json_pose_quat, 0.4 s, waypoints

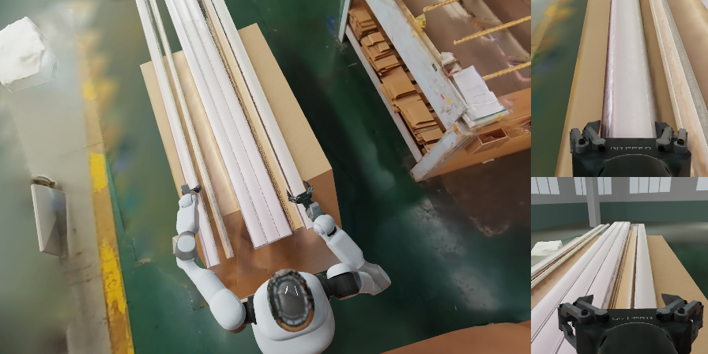R 535 -209 243, 94 17 -31, 18 -98 0, 102. L 795 377 7, 64 4 -76, 6 -100 0, 78. Camera -1 15 1750, 38 -5 -92, -28 -96 -6
{"right": {"position": [0.535, -0.209, 0.243], "rotation": [0.054, -0.805, -0.074, -0.586], "gripper": 0.102}, "left": {"position": [0.795, 0.377, 0.007], "rotation": [0.011, -0.939, -0.030, -0.343], "gripper": 0.078}}

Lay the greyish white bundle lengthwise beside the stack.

{"left": {"position": [0.796, 0.384, 0.009], "rotation": [0.016, -0.938, -0.035, -0.345], "gripper": 0.036}}
